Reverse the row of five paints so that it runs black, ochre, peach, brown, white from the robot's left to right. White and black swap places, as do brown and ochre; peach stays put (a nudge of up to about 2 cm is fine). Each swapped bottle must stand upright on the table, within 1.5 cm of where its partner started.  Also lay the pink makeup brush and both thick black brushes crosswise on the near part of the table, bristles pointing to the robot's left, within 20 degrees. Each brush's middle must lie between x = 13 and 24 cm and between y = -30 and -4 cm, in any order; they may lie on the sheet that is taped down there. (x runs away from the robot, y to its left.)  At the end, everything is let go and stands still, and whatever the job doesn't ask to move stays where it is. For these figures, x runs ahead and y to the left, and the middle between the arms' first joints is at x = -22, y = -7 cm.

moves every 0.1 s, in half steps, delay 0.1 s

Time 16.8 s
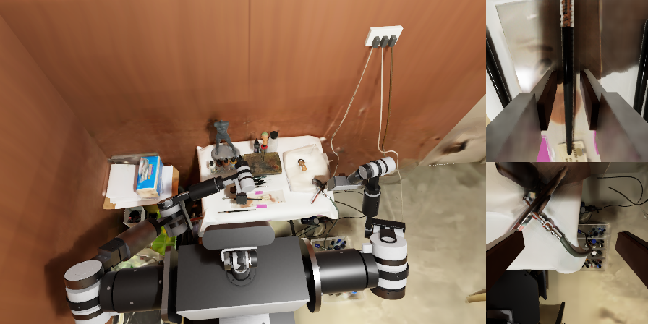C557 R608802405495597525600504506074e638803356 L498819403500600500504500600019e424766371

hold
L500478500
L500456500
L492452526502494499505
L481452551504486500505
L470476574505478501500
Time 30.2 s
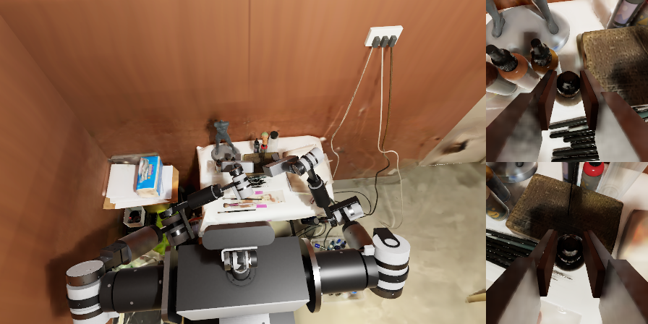C557 R534792435475579556591500541020e599799370 L495799442501579561600500498019e424776365

R507500500 L500504542
L497510534
L497510530
L499506514500500500514
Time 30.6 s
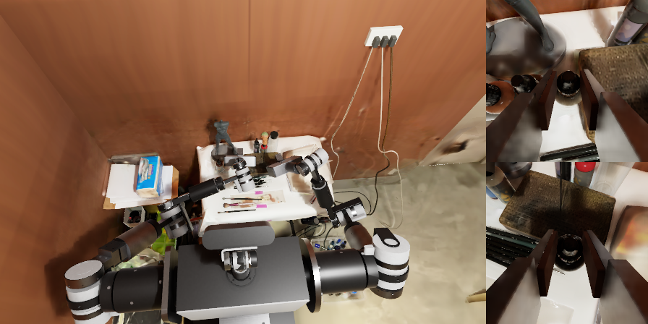C557 R537792435475579556591500541020e602800369 L496801451500579562600500499019e424769370

L499504505500500500510
hold
hold
hold
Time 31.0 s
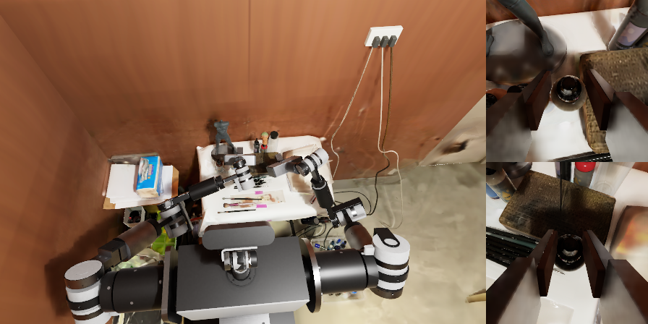C557 R537792435475579556591500541020e601799369 L496802452500579562600500499029e424768370

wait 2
L500482484
L500462469
R473502502500498500490 L486452462
R449502505500496500490 L471448455
R417500505500494500490 L434470463
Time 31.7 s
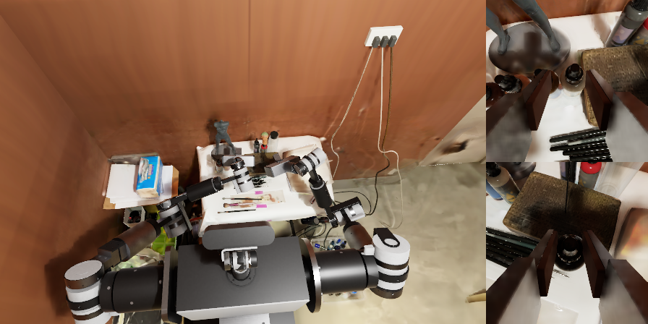C557 R533793435474579556591500542020e599799369 L493793445500579562600500499029e421770370

R393500508500494500490 L400492473500504500500e427558490
R384502509500494500490 L385498475e420564483
R386502508498492501490 L390500475
R383502507500492500490 L386498482500502500500
